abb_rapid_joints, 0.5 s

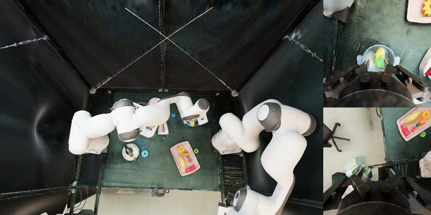R joints 43 -18 40 -146 15 131 33, -421 -372 221, 0 0 -100, 98 -20 0, 85. L joints -1 50 15 -79 -10 128 42, 172 -256 70, 6 1 -100, -36 93 -1, 48. Camera -232 -28 1377, 35 1 -94, 0 -100 -1
T_ROB_R: MoveAbsJ [42.7,-18.0,39.9,-146.0,15.3,130.9,33.0], vmax, fine, tool0;
T_ROB_R: g_MoveTo 84.9;
T_ROB_L: MoveAbsJ [-1.3,49.9,14.6,-78.8,-10.2,127.8,41.6], vmax, fine, tool0;
T_ROB_L: g_MoveTo 48.0;

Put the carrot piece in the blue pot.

T_ROB_L: MoveAbsJ [-14.6,36.5,13.0,-97.1,-8.7,131.8,28.9], vmax, fine, tool0;
